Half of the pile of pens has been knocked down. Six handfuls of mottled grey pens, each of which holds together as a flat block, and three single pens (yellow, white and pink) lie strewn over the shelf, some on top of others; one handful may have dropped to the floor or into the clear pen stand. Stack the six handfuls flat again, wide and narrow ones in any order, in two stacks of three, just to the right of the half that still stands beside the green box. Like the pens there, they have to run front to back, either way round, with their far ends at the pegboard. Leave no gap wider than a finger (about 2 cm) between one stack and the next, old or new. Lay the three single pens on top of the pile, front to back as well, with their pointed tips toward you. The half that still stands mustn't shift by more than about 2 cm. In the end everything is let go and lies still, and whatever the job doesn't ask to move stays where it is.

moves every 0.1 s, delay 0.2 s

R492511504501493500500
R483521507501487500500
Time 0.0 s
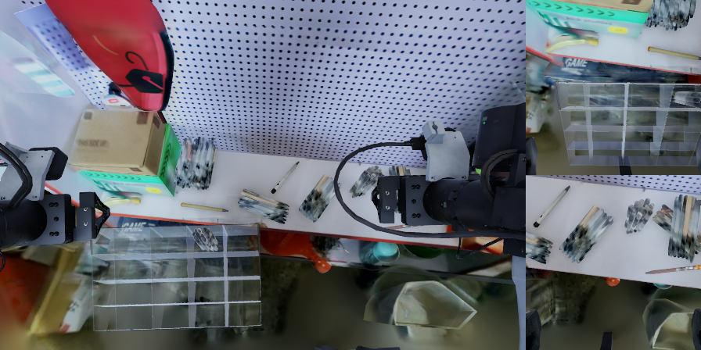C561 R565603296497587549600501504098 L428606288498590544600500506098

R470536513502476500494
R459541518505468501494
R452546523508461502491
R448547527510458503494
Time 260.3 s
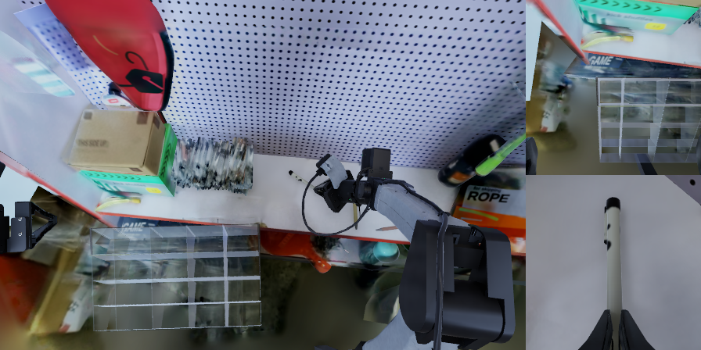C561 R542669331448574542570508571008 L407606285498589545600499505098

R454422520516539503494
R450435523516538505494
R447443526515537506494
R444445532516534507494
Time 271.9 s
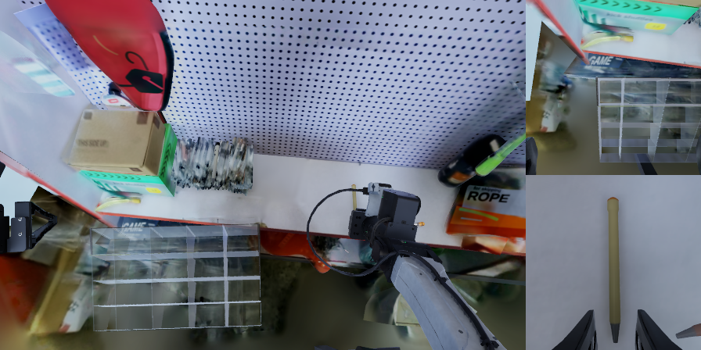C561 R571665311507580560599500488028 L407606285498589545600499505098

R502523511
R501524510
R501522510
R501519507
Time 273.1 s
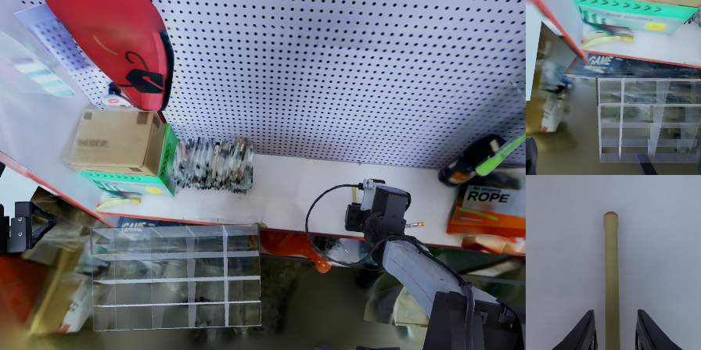C561 R572673318508578563599500488028 L407606285498589545600499505098

R498514492496500501500
R498513491496500501500
R498510492496500501500
R499506495
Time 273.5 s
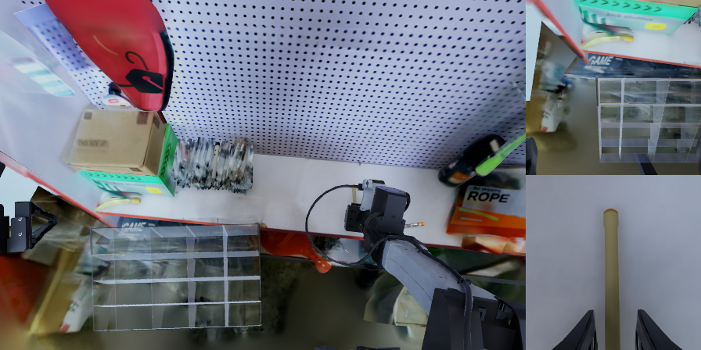C561 R572675318507578562599500488028 L407606285498589545600499505098

R499503498
R499502498
R499501498
R499502498
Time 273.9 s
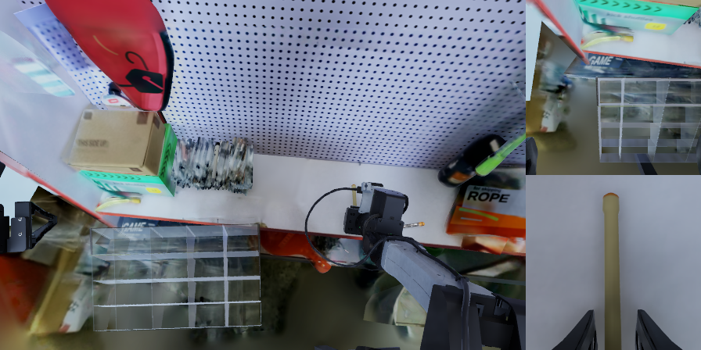C561 R572676317507580560599500488028 L407606285498589545600499505098

R499501498
R499502498
R499501498
R499501498
R499501498
R499502498
R499501498
R499501498
R499501498499500500473
R499501498499500500473
R500501498499500499489
R502501499499501499494
R501501499499501499494
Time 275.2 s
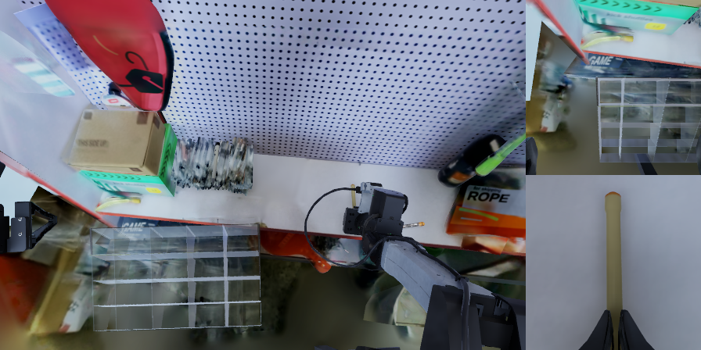C561 R571676317506580560599501489007 L407606285498589545600499505098

R501501499499501499494
R501501499
R502501499
R501501499
R501501499
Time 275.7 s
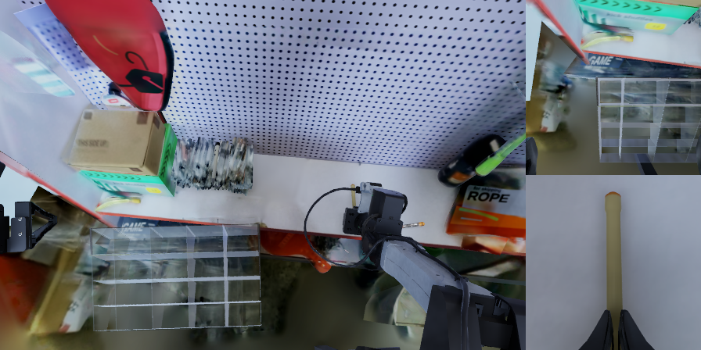C561 R571676317506580560599500489007 L407606285498589545600499505098

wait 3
R501500500500500500514
R501500500500500500508
R501500500500500500506
hold
hold
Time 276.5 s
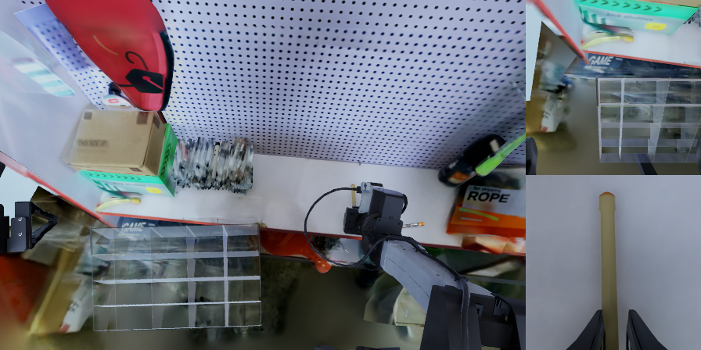C561 R572676317508580560599499488016 L407606285498589545600499505098

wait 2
R499502499
R499503500
R498503499
R498504499
R498504499500499501485
R499504499500499501485
R500503499500500500494
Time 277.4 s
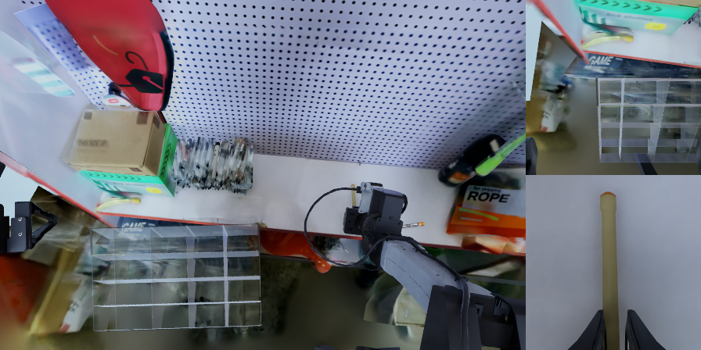C561 R571676317507580560599499489012 L407606285498589545600499505098

R500504499500500499494
R500503499500500499494
R501503499
R501503499
R501503499
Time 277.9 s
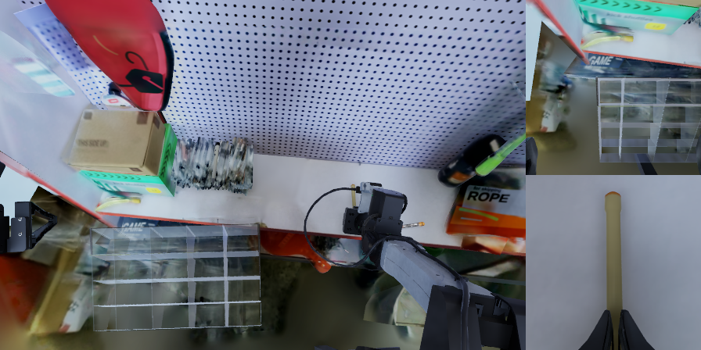C561 R571676317507580560599500489007 L407606285498589545600499505098

R500503499
R500503498
R500503498
R500503498
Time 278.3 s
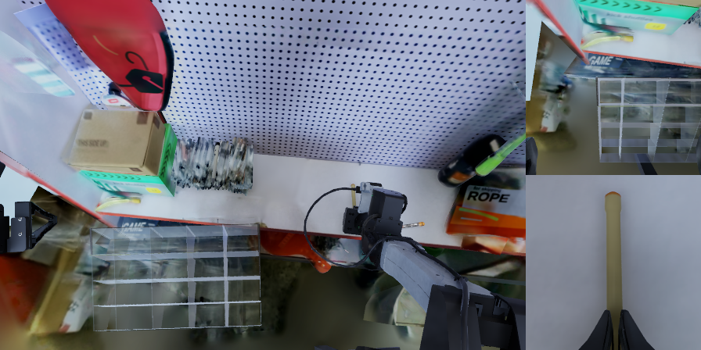C561 R571676317507579561599500489007 L407606285498589545600499505098

R500503498
R500503498
R500503498
R500503498
R500503498
R500503498
R500503498
R500503498
R500498498
R500493498
R500484498
R500474499
R498460502
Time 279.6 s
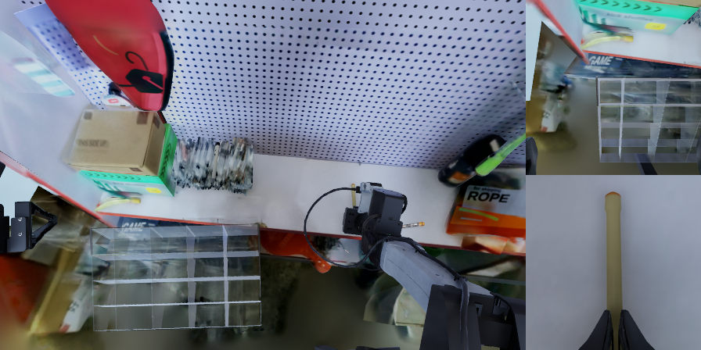C561 R571676317507579561599500489007 L407606285498589545600499505098

R496449506
R489437514505500499494
R480428521508500499494
R473427524508501499494
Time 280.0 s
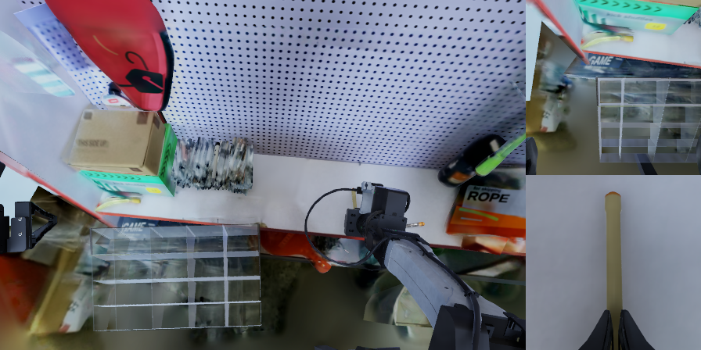C561 R570672313506584554599500489007 L407606285498589545600499505098

R470429523508502500494
R473435520507503500494
R476439517507504500494
R487451513508504500494
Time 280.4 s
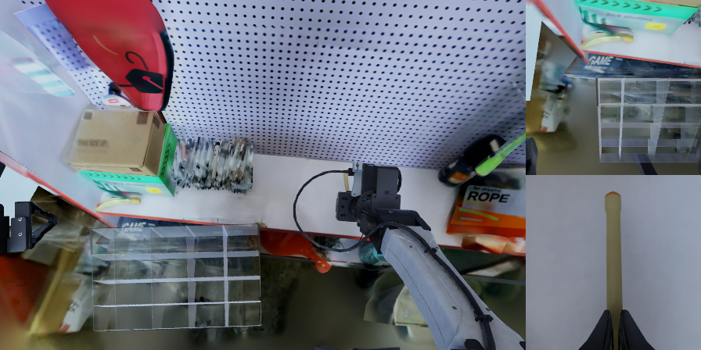C561 R560657318504584554600500493007 L407606285498589545600499505098

R495462510508504500494
R501471508508504500494
R501471510509503500494
R500469513511502500494
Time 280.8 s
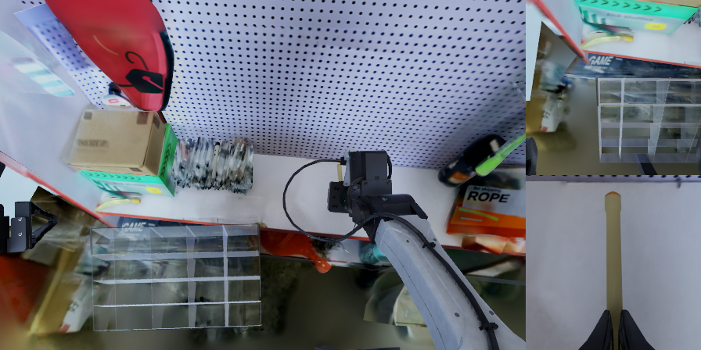C561 R556651319505585553600499491007 L407606285498589545600499505098

R499468515511502500494
R499470514511501500494
R499475511509501500494
R500486506506500500494
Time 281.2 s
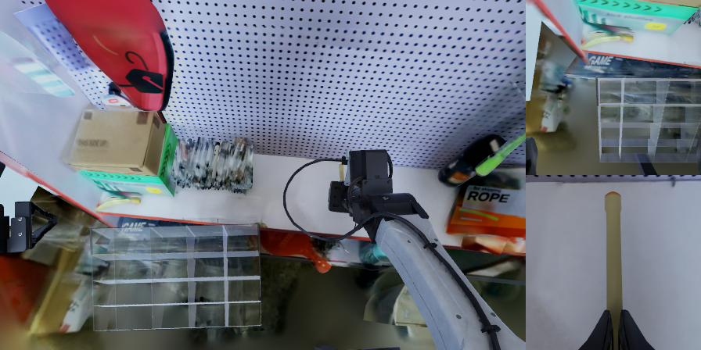C561 R556648320507584554599499489007 L407606285498589545600499505098

R500495504
R499500503
R499501502
hold
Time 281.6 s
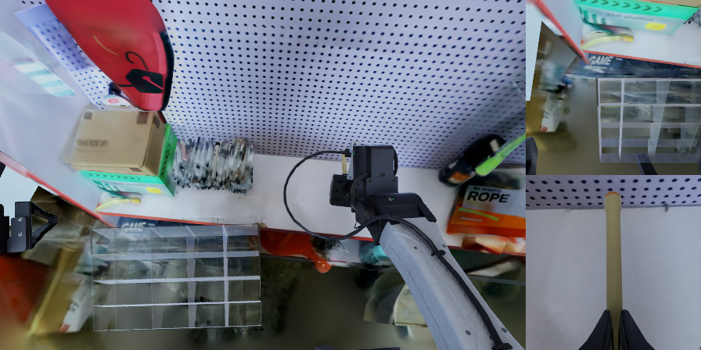C561 R556643322507580559599500489007 L407606285498589545600499505098

hold
R500502500
R500502500
R500502500
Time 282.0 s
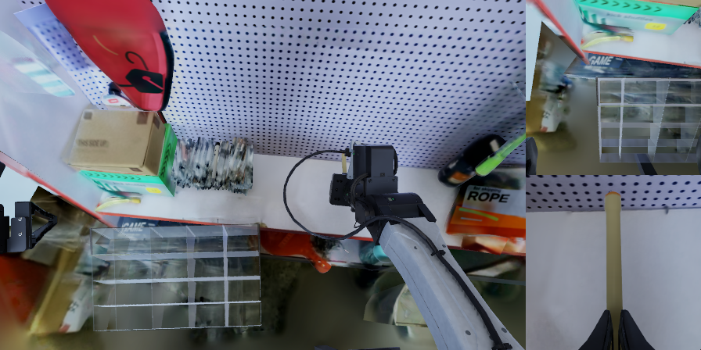C561 R556643322507580560599500489007 L407606285498589545600499505098

R500502500
R500502500
R500502500
R487502503
R474501505
R456500509
R448499511
R442500512499505500494
R439502511498506500494
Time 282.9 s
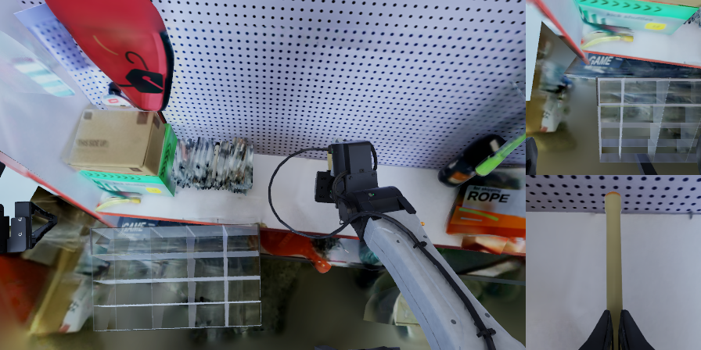C561 R545643325504579561600500494007 L407606285498589545600499505098

R438503511498507500494
R439503510498508499494
R441503510498508499494
R441504510498508498494
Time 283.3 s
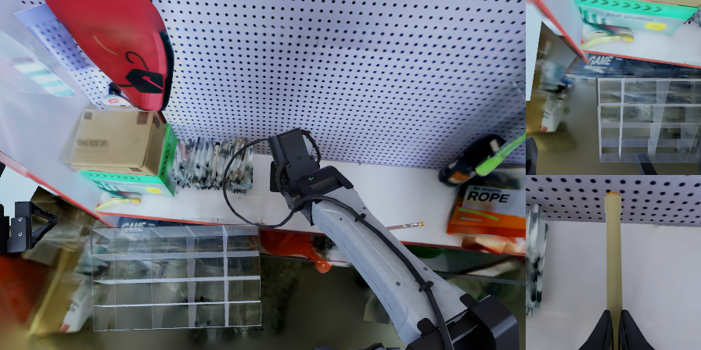C561 R520642331502579561600501496007 L407606285498589545600499505098

R444505509497508497494
R447506508497507497494
R456509505496507496494
R463511504496506495494
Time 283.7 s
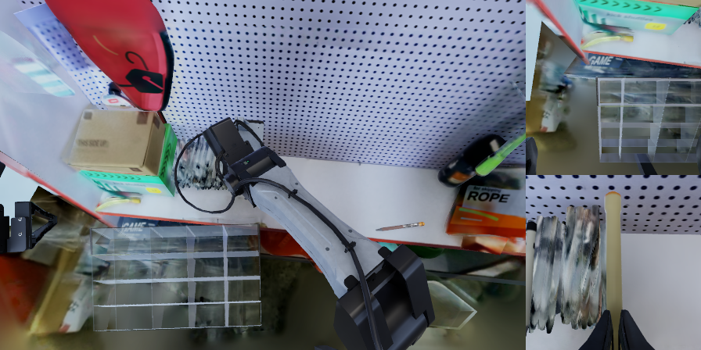C561 R495640337501578563600503495007 L407606285498589545600499505098

R473515503496506495494
R478519503496506494494
R485523502495505494494
R487523502496504494494
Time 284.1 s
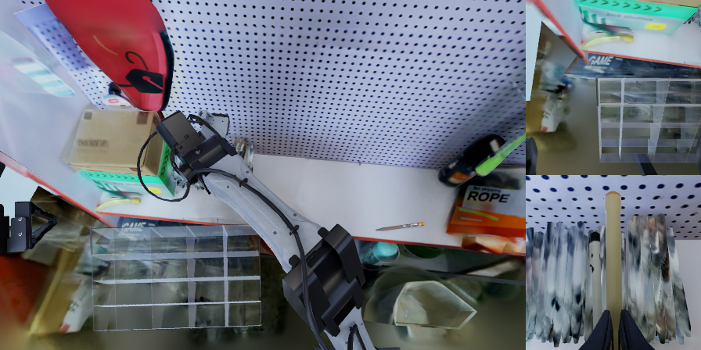C561 R477641341501578563600505493007 L407606285498589545600499505098

R492524500496504494494
R495522500496504494494
R499519499496503494494
R502517499497503494494
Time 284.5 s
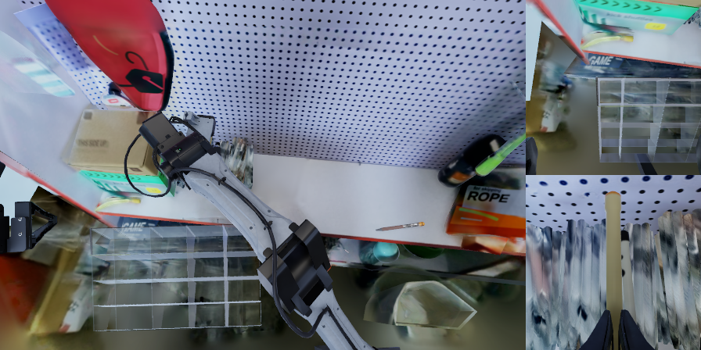C561 R469645343502578562600504492007 L407606285498589545600499505098

R507515496496503494494
R509512496497503494494
R509511495497502494494
R509511495497502494494
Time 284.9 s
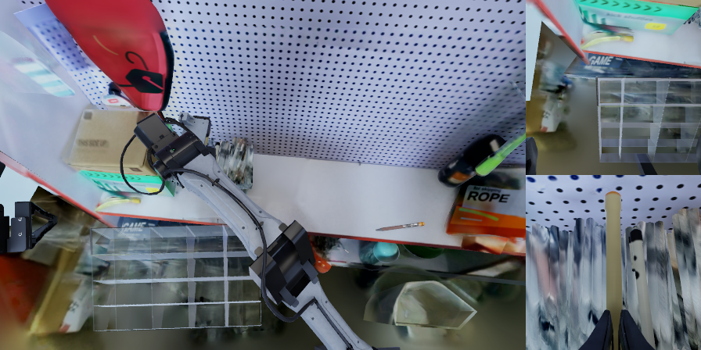C561 R466647345502579562600504491007 L407606285498589545600499505098

R508511496498502495494
R507510496498502495494
R507510497498502496494
R505509497498501497494
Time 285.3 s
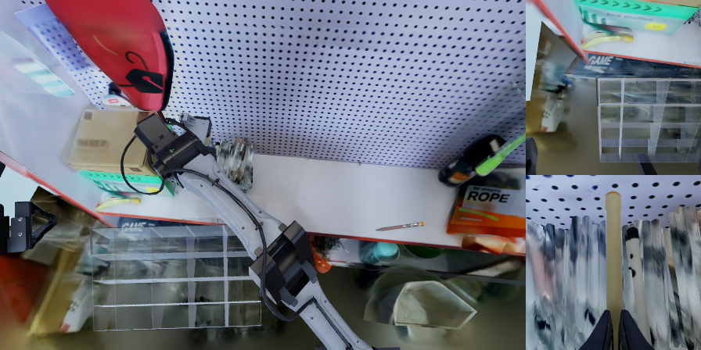C561 R467647344504579561599502490007 L407606285498589545600499505098

R504507498
R502506499
hold
R499496501
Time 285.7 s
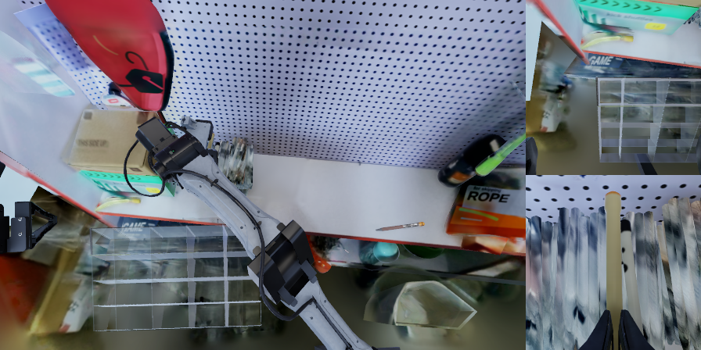C561 R468650343508580559599499489007 L407606285498589545600499505098

R499496501
R499496501
R499496501
R499497501
R499497501
R500497501
R500497501
R500497500
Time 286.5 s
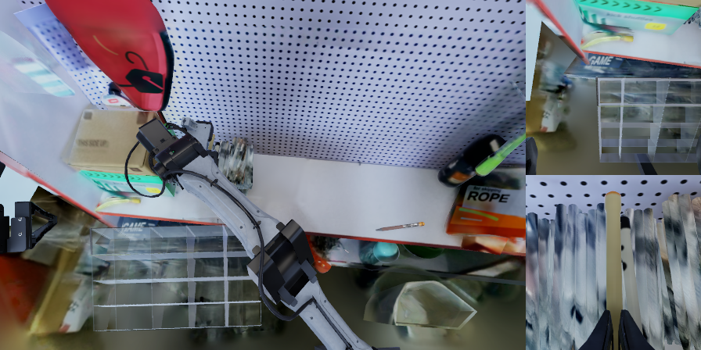C561 R468651343508580559599499489007 L407606285498589545600499505098

R500496500
R500496500
R500498500
R501500500
R501503500
R501502500
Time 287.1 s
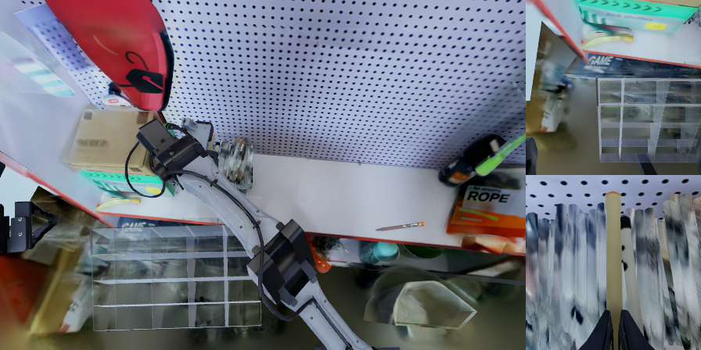C561 R468651343508580559599498489007 L407606285498589545600499505098

R500497502
R499493503503500503494
R499492503503500503494
R500494503503500503494
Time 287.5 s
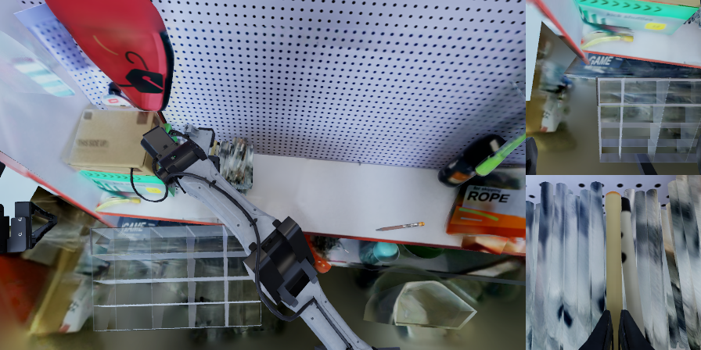C561 R469657343509581557599496489007 L407606285498589545600499505098

R500495503503500502494
R500496503
R500495503
R501497502
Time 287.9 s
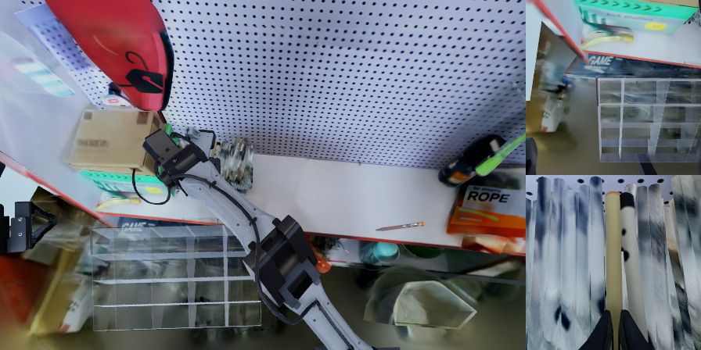C561 R469659343509581558599497489007 L407606285498589545600499505098

R501497501501500501514
R501497501501500501511
R501497501500500501508
R501497500
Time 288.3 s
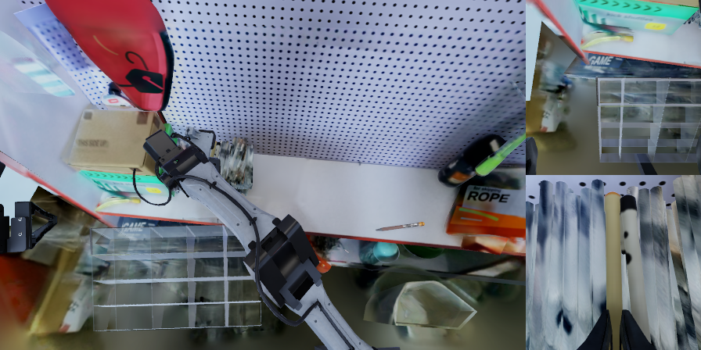C561 R469659344508580560599498489013 L407606285498589545600499505098

R502497500
R502497500
R501497500
R500497499
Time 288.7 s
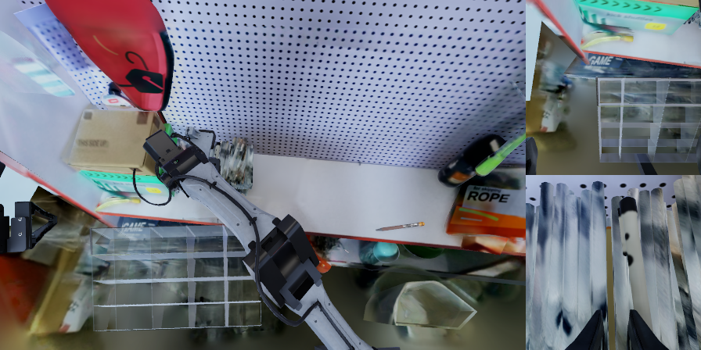C561 R469659344508580560599498489018 L407606285498589545600499505098

R500497499
R500497498
R500497499
R500497499
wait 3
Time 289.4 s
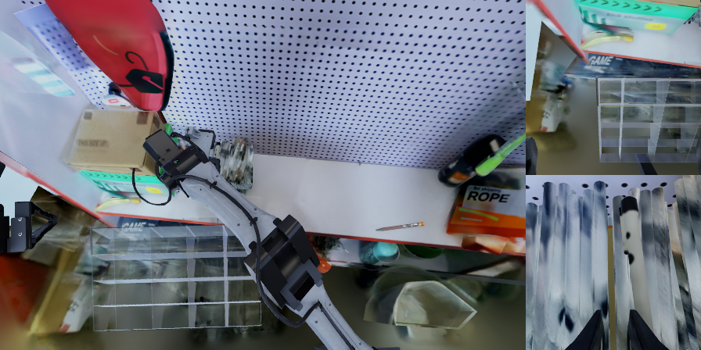C561 R468658343507580560599499489018 L407606285498589545600499505098

hold
hold
R499493501
R499488501
R498482497
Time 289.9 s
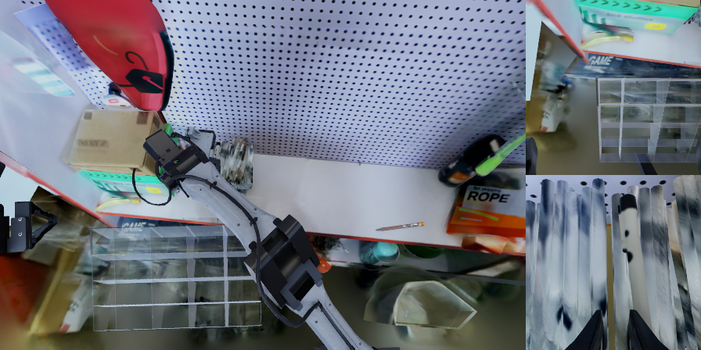C561 R469658343508580559599499489018 L407606285498589545600499505098

R498481493
R499490480497500499500
R498493469496500499500
R494497459495500500500
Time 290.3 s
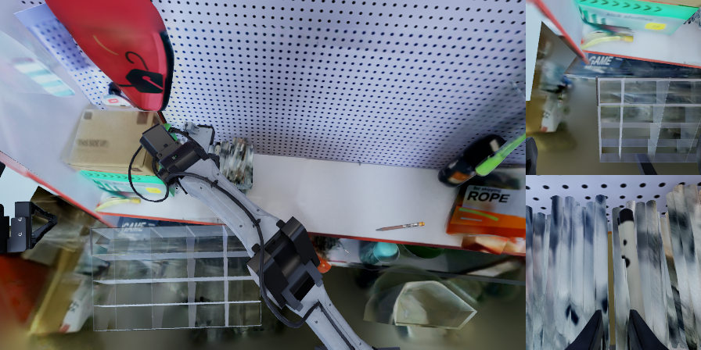C561 R469653343507580559599499489018 L407606285498589545600499505098

R492502454494500501500
R492517464494501501500
R496531475494502501500
R498541489495502501500
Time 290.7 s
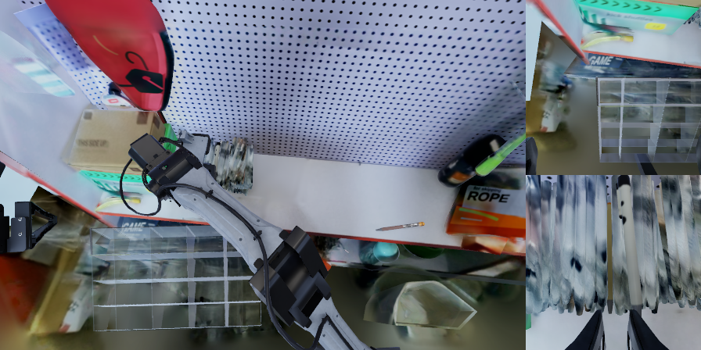C561 R468650331506582556600499491018 L407606285498589545600499505098

R498544498495502501500
R495536503497502502500
R495533505498502503500
R497532502
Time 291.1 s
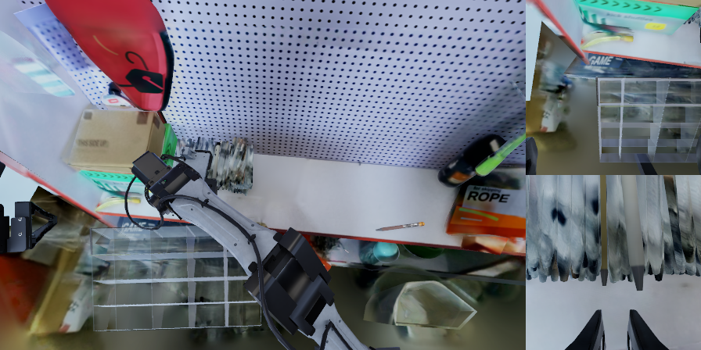C561 R468658326507586551600498491018 L407606285498589545600499505098

R500532500497501499500
R500526501498501498500
R501525502498501498500
R502524501497501497500
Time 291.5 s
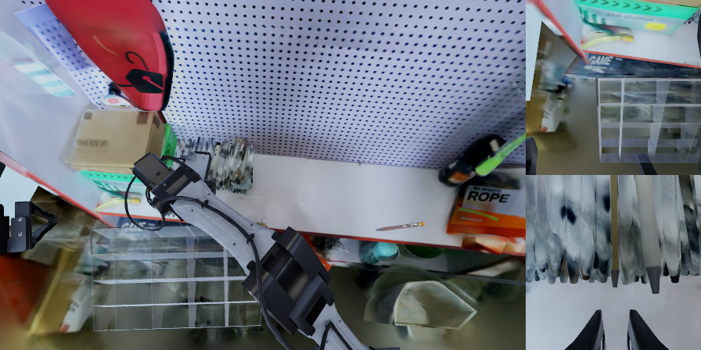C561 R466660326504586552600501491018 L407606285498589545600499505098

R502525500497501497500
R503524500497501497500
R502518500498501498500
R502509500
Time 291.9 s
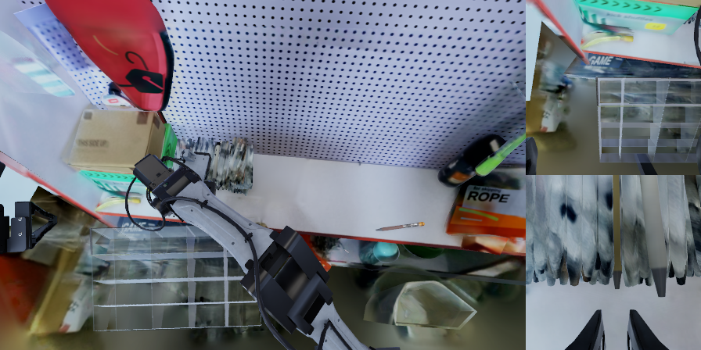C561 R466663327505586551600500491018 L407606285498589545600499505098

hold
hold
hold
hold
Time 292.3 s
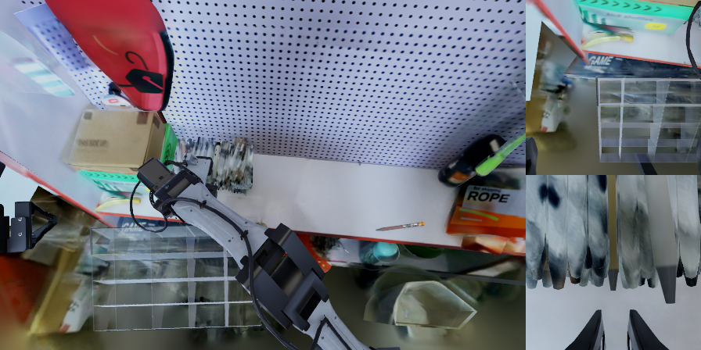C561 R466667327506587550599499490018 L407606285498589545600499505098

R501503500
R501508501
R500512501
R499514502
R499513505
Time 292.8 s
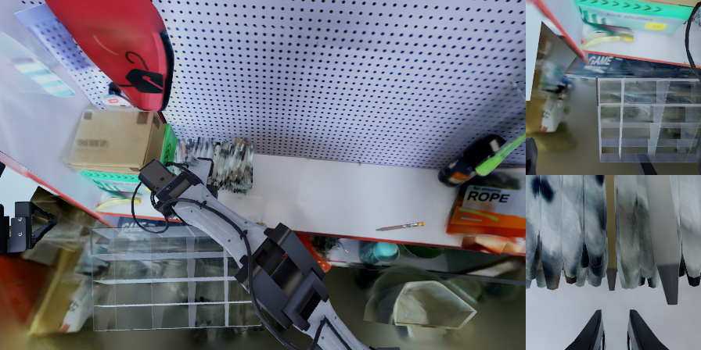C561 R467668327506587550599499490018 L407606285498589545600499505098

R500514507
R500511510
R500507510
R499503509
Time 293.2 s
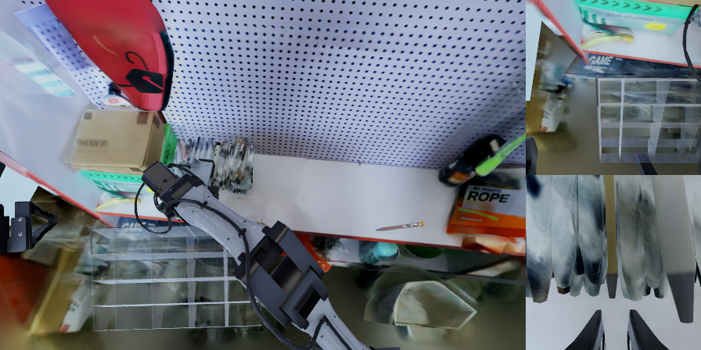C561 R467672328506586550599499489018 L407606285498589545600499505098

R496498510
R495494508
R495495505
R497497502
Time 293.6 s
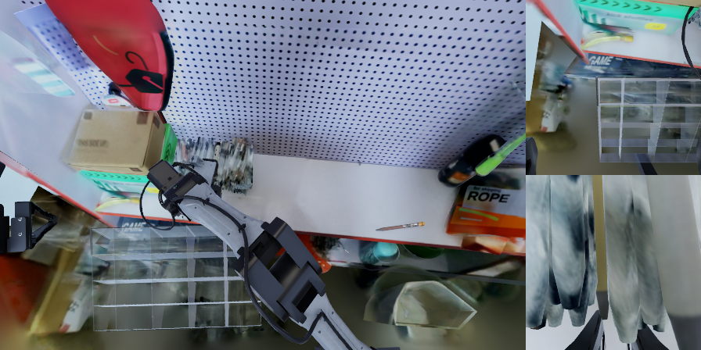C561 R468674330507587549599499487018 L407606285498589545600499505098

R497497502
R497497502
R497497502
R497497502
R498498501
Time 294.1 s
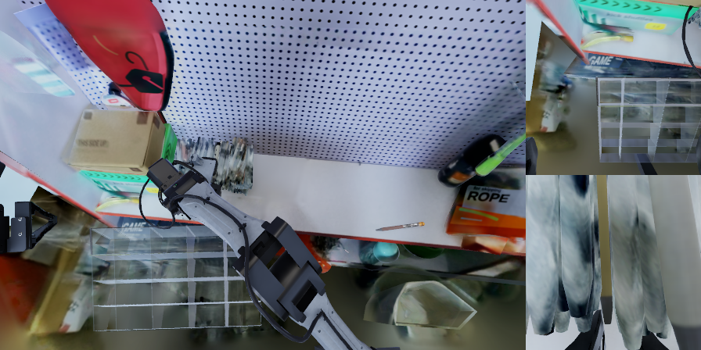C561 R467674331507586550599499488018 L407606285498589545600499505098

hold
hold
hold
hold
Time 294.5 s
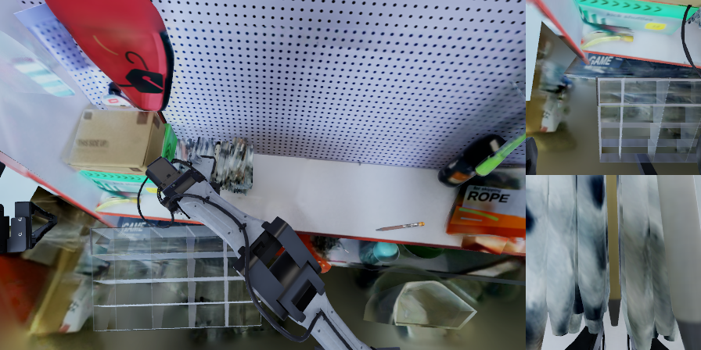C561 R467673331506586550599500489018 L407606285498589545600499505098

hold
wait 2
R499501500500500500492
R499501500500500500492
R499501500500500500487
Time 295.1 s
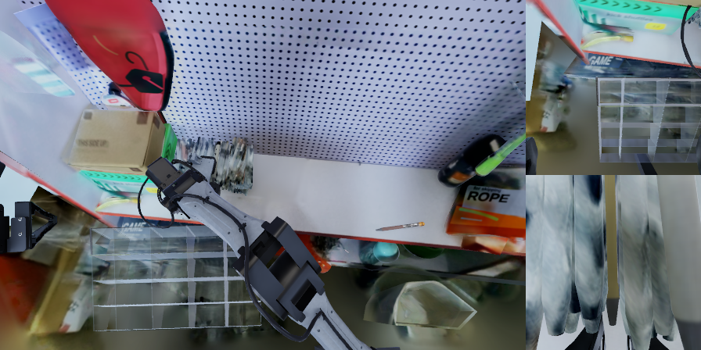C561 R467673331506586550599499490016 L407606285498589545600499505098

R499501500500500500491
hold
hold
hold
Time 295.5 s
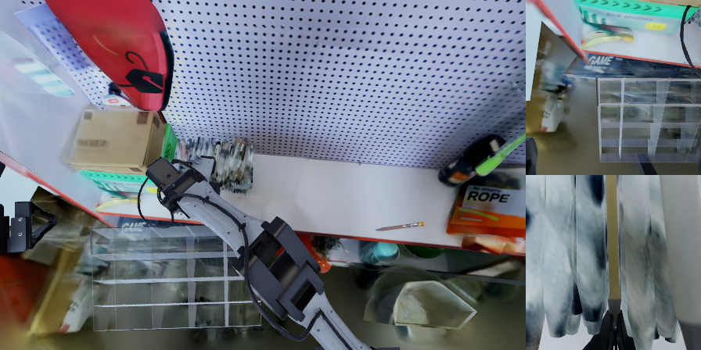C561 R467673331506586550599499490004 L407606285498589545600499505098

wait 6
R500501497
R500501495
R500500491
R501500488
R500500483
R500500478
R499499474
R499499472496500500497
R499498473496499500497
